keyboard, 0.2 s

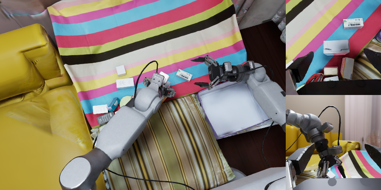R 191 1082 389, -95 -31 -7, -7 0 100, 96. L 80 1248 389, 23 86 45, 90 0 -44, 95. Camera 1363, 0 97 26, 100 0 0

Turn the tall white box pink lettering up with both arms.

R> x1 L> d2 f7 w3 e1 x1
